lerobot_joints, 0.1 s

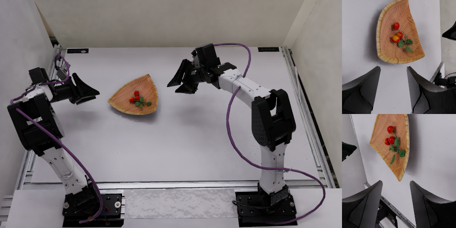R joints 25 118 93 -21 -27 50, 426 15 148, 36 69 -63, -5 -66 -75, 45. L joints 25 114 75 -26 65 0, 414 340 116, 57 -72 -39, -16 -56 81, 46. Camera -183 24 963, 51 0 -86, 0 -100 -1
{"right_j1.pos": 25.0, "right_j2.pos": 117.5, "right_j3.pos": 93.2, "right_j4.pos": -20.7, "right_j5.pos": -27.3, "right_j6.pos": 49.9, "right_grip.pos": 52, "left_j1.pos": 25.5, "left_j2.pos": 113.5, "left_j3.pos": 75.1, "left_j4.pos": -25.9, "left_j5.pos": 64.5, "left_j6.pos": -0.3, "left_grip.pos": 53}

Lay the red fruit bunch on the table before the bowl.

{"right_j1.pos": 21.4, "right_j2.pos": 110.6, "right_j3.pos": 85.9, "right_j4.pos": -25.4, "right_j5.pos": -25.3, "right_j6.pos": 44.5, "right_grip.pos": 52, "left_j1.pos": 22.6, "left_j2.pos": 115.8, "left_j3.pos": 79.3, "left_j4.pos": -39.4, "left_j5.pos": 63.8, "left_j6.pos": 11.7, "left_grip.pos": 53}
